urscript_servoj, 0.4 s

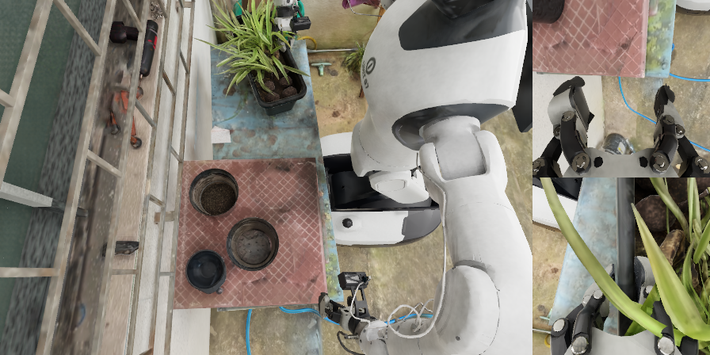R joints -84 -8 66 -84 -128 -50 -66, 275 -395 123, -8 64 -76, 94 31 16, 21. L joints 114 35 -34 -103 66 16 40, 173 506 153, 28 -37 -88, -95 -1 -30, 79. Camera 365 423 1045, 0 -31 -95, -100 2 0
servoj([-1.4579, -0.1414, 1.1569, -1.4677, -2.2399, -0.8774, -1.1474]) # right
rq_move(211) # right
servoj([1.9897, 0.6122, -0.5944, -1.8046, 1.1472, 0.2774, 0.6967]) # left
rq_move(88) # left

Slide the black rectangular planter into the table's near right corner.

servoj([-1.6214, 0.0089, 1.1627, -1.5703, -1.9300, -0.7760, -0.9601]) # right
rq_move(255) # right
rq_move(85) # left
